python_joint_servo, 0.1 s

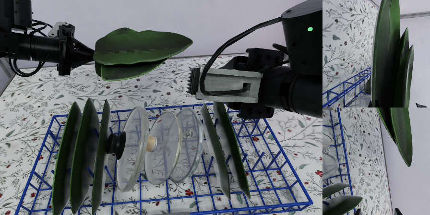R joints 46 77 60 -13 17 -58, 322 -134 247, 78 38 -49, 57 -12 82, 35. L joints -14 121 99 -16 50 -53, 500 142 206, 31 -87 -39, 2 -40 92, 2. Camera 37 -11 486, 69 -1 -73, -6 -100 -3
right.servo_j([0.803, 1.348, 1.041, -0.233, 0.299, -1.019])
right.gripper.move(0.035)
left.servo_j([-0.248, 2.105, 1.720, -0.273, 0.877, -0.921])
left.gripper.move(0.002)

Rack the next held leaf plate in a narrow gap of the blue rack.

right.servo_j([0.755, 1.403, 1.098, -0.173, 0.204, -1.316])
right.gripper.move(0.036)
left.gripper.move(0.000)
